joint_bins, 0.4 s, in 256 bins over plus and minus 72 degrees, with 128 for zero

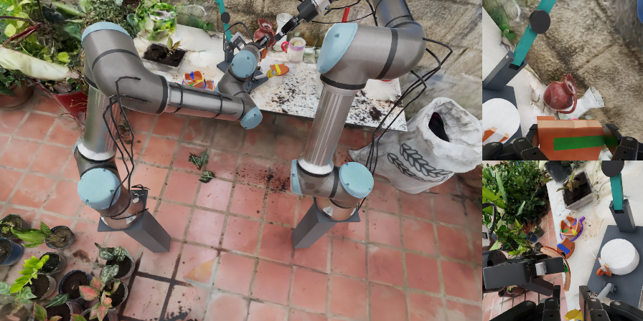R joints 79 -69 75 -69 -47 101, 597 -210 266, -19 73 -65, 77 -30 -56, 25. L joints 24 -61 98 -180 -46 101, 592 -127 229, 87 -24 -44, 16 -70 70, 76. Camera -355 -7 947, 49 -4 -87, -4 -100 2

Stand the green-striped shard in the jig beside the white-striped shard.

132 128 135 119 130 132 70 128 128 128 128 128 128 104
